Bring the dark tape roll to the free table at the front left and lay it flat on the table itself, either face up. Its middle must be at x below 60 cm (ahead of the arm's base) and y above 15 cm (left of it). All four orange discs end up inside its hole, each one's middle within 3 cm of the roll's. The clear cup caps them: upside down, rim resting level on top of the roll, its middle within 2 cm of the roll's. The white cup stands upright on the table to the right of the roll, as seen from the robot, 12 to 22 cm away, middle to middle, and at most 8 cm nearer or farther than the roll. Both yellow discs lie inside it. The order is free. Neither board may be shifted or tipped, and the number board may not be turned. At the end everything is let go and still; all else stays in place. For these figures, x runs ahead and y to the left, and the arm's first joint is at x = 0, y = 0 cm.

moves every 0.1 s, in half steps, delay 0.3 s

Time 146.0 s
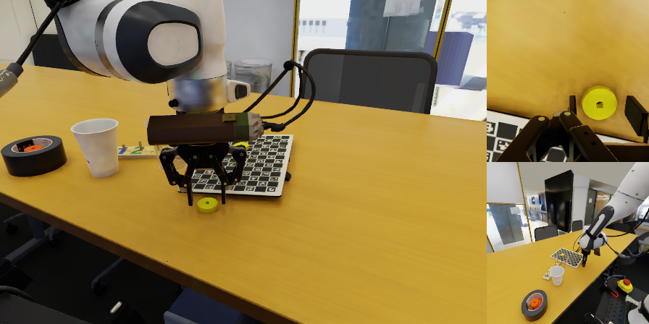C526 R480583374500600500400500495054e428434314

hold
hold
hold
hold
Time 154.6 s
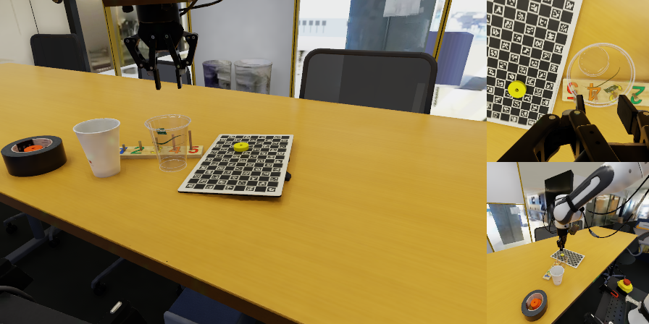C526 R463542418503600502400503498039e421432313

R630610570497494508500
R592632559497496508500
R560642551500496506500
R531626543500496506500
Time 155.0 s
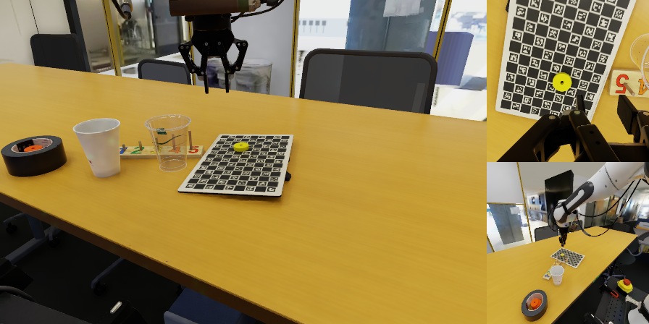C526 R483546424503600501400503498039e429438324

R515606535502496505500
R508566531502496505500
R505536527504496506500
R504516525504496506500
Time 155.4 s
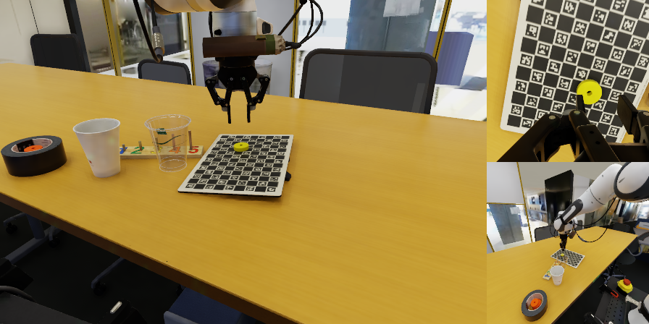C526 R494566428502600499400502497039e437449337

R503510522504496506500
R501512520504496506500
R500514517502496505500
R501514515
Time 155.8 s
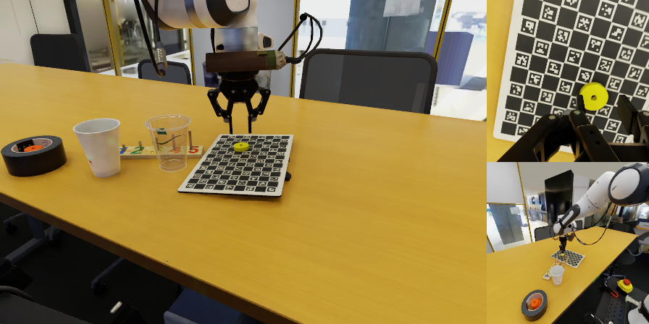C526 R495571430502600499400502497039e438452340

R502512511
R501508509
R501502504
hold
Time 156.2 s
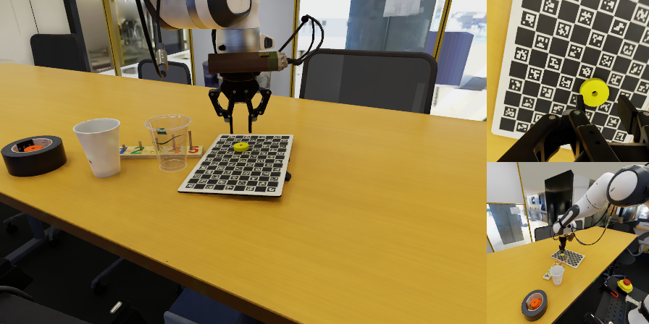C526 R495572431501600500400501496039e439453340

R497496497
R498496495
R496496494
R498498495
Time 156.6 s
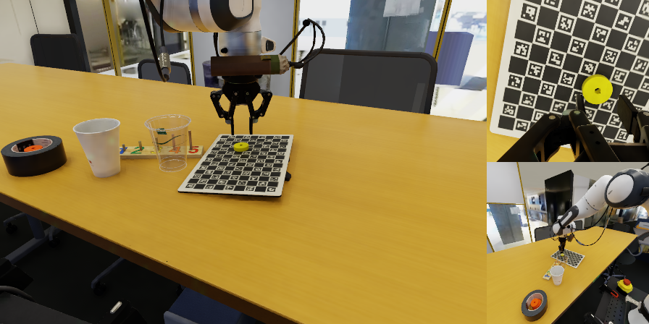C526 R496573433500600500400500495039e440454341

R498496495
R498496495
R498496495
R499496497
R499496497
R499496497
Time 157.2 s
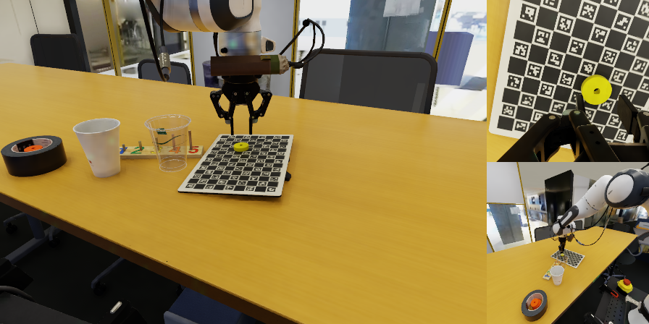C526 R495573432500600500400500495039e440454341

R499496497
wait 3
R499502497
R499502497
R499524497500502500514
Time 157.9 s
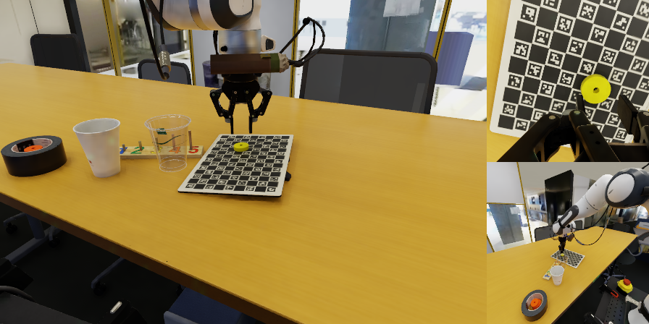C526 R495572432500600500400500495039e439454341

R499546497500502500514
R499558497500502500511
R502564505
R505550510
R506534513
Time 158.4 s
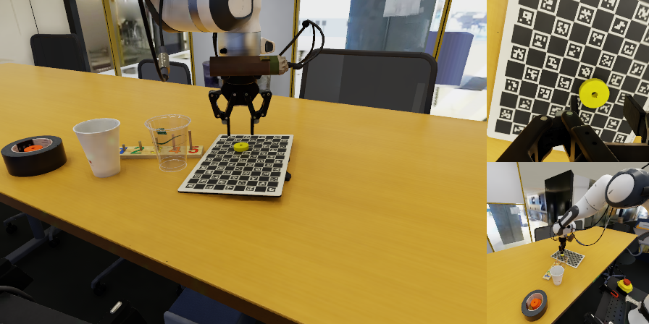C526 R495573431499600499400499495050e440454341

R506520513
R505512515
R504510512
R503508510
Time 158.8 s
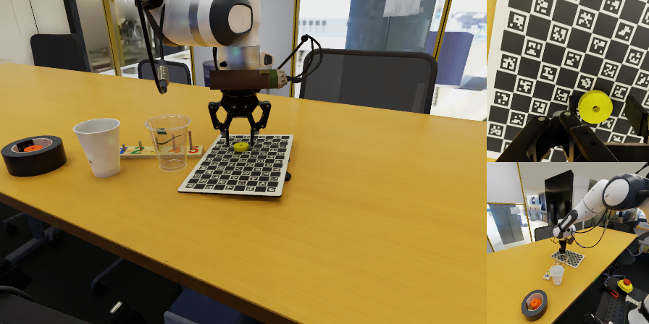C526 R495580430499600498400499495053e440456343

R502506505
R502502505
hold
hold
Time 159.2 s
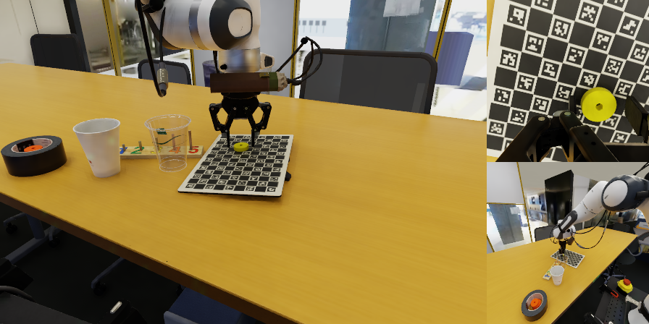C526 R495581431500600500400500495053e441457344

hold
hold
hold
hold
hold
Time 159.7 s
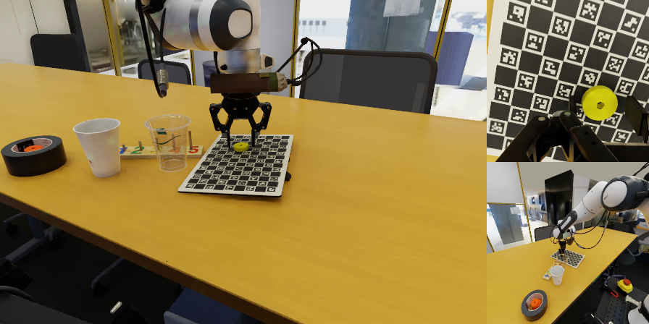C526 R495581432500600500400500496053e441457344

hold
hold
R499500497500498500460
R499500497500498500460
R499500497500498500460
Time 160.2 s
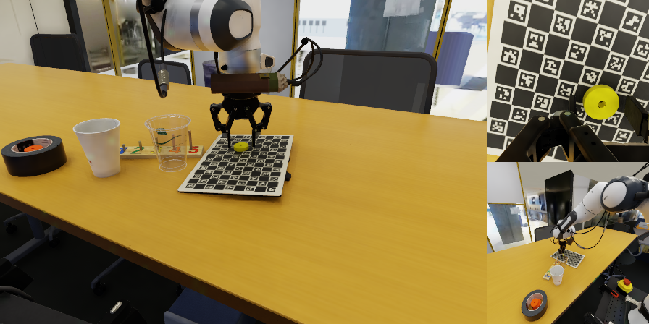C526 R495581432500600500400500496053e441457344

R499500496500500500460
R499500496500500500465
R499500496500500500465
R499500496500500500465
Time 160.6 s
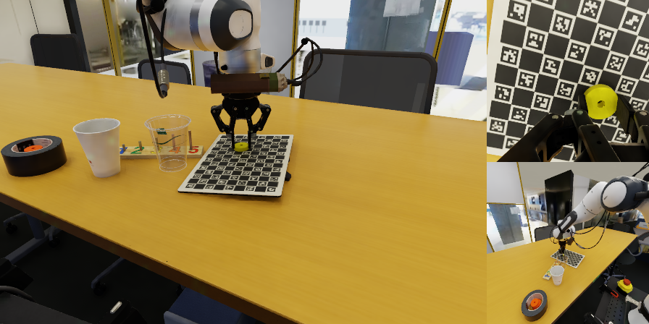C526 R495581432500600500400500496035e441457344

R499500496
R499500496
R499500496
R499500496
R499464496
R499430497
R497376497
R495334496
R485308495
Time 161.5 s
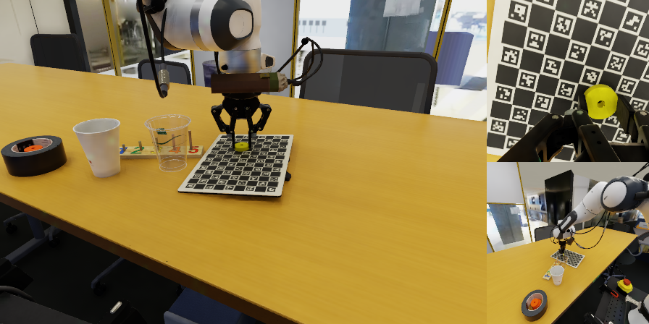C526 R495581432500600500400500496035e441457344

R478302490
R456312482
R438324478
R407348469
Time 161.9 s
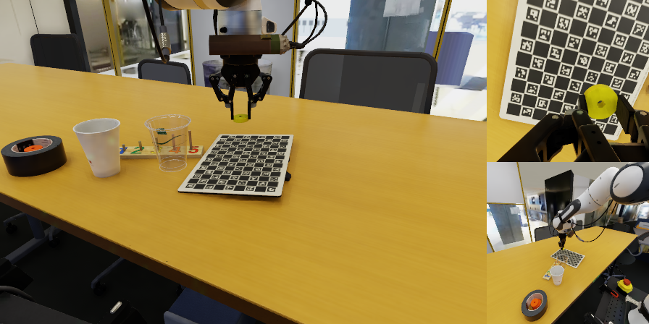C526 R495560432499600501400499496035e438449337

R382366462
R357400448496500494490
R341428438498500495490
R332460431
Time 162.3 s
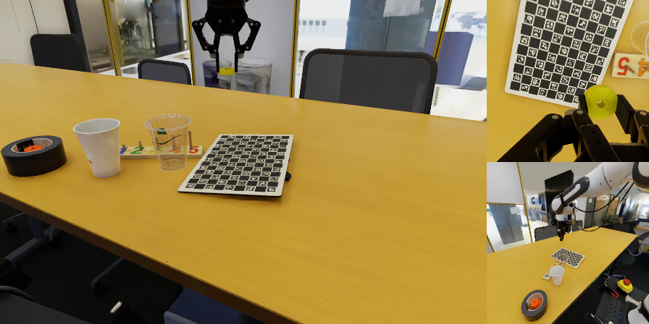C526 R486534431498600502400498495035e431440327

R329480426
R331500422498502495490
R334512425500504494490
R342532430503504492490
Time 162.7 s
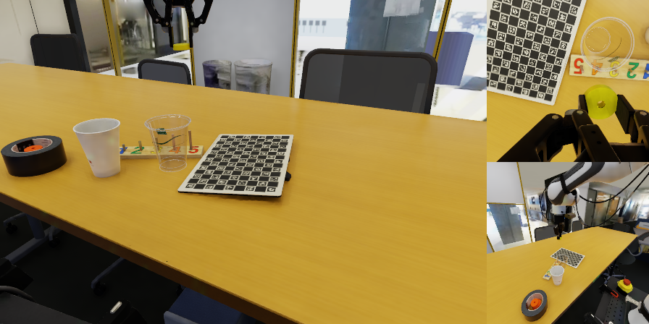C526 R463523425497600501400497494035e422433315

R351550436505504493490
R381578446505502493490
R407600456504502495490
R448616473506502496490
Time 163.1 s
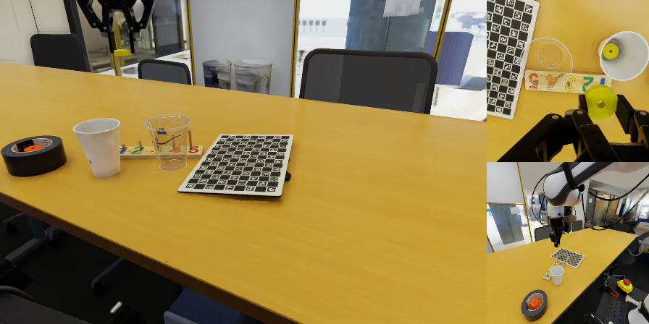C526 R440525417497600498400497494035e415430305

R478622486505504498490
R495616496
R501610504
R501598509
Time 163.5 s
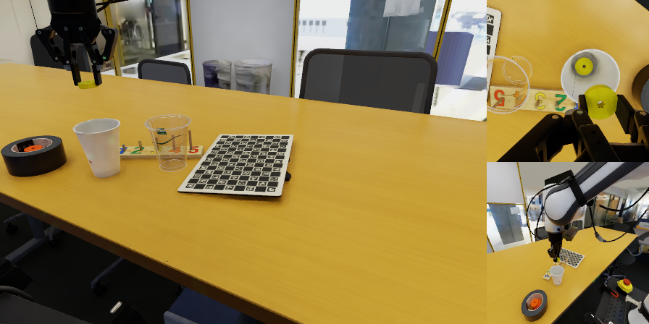C526 R422540410499600499400499494035e412429301

R502588511
R502574513
R502564513
R503550514
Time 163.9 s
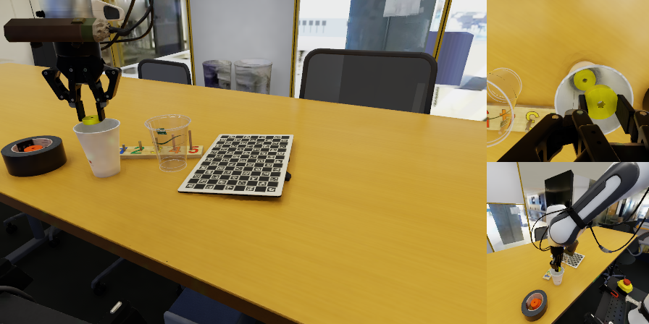C526 R422557408498600499400498495035e413430307

R504540512
R504526512
R505514510
R505504510
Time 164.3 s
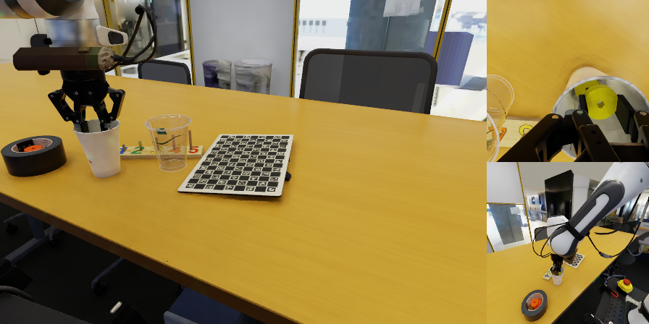C526 R422566408498600499400498495035e415432313

R505500510
R505498510
R505498510
R504500508
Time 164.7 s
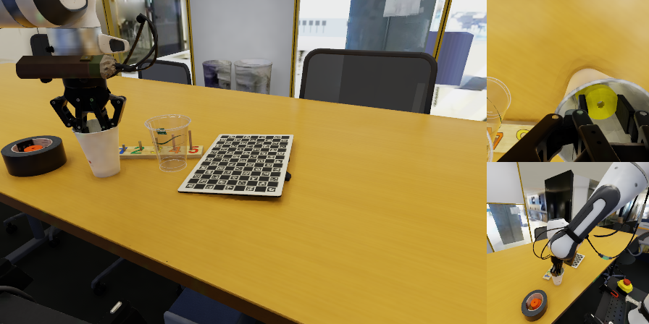C526 R421569408498600499400498495035e415432315

R502500505
hold
hold
hold
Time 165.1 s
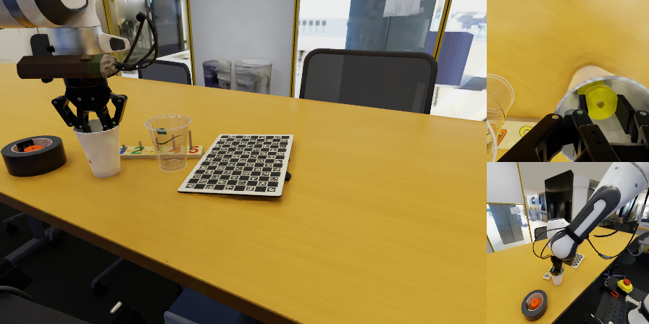C526 R422569409499600500400499496035e415432315

hold
hold
hold
hold
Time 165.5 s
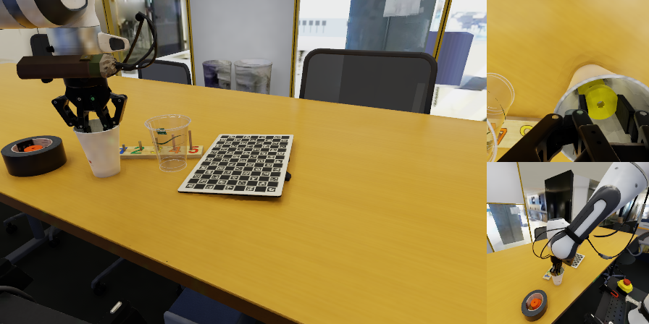C526 R422569410500600500400500496035e415432315

R499500502500500500514
R499500502500498500505
R499500502500498500505
hold
hold
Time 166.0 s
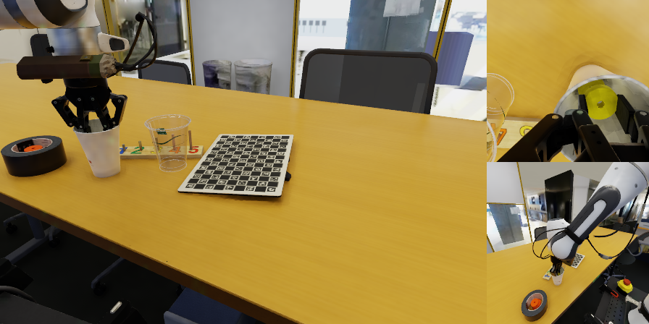C526 R422569410500600500400500496035e415432315

hold
hold
hold
hold
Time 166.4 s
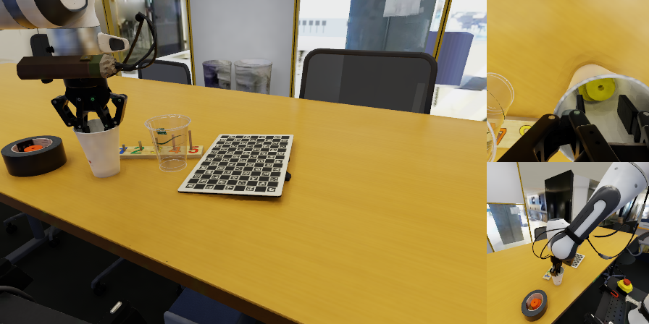C526 R422569410500600501400500496040e415432315

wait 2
R500464500
R500430500
R505384498496508505500
R510348491493518512500
R532366482488538528500
R553398477483556541500
R567442473480566550500
R569472478478570554500
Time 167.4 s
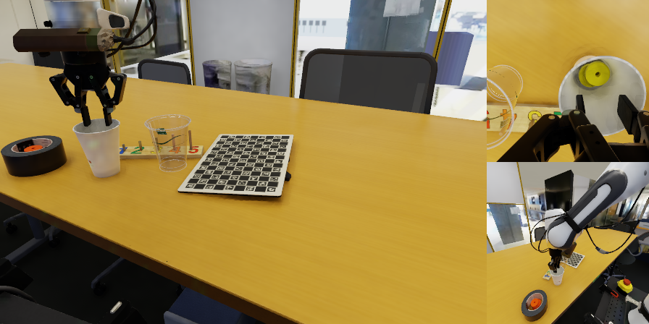C526 R423556411498600499400498500040e414431310

R560488486478572556500
R551494495476572555500
R544494501476574555500
R541492504473576556500
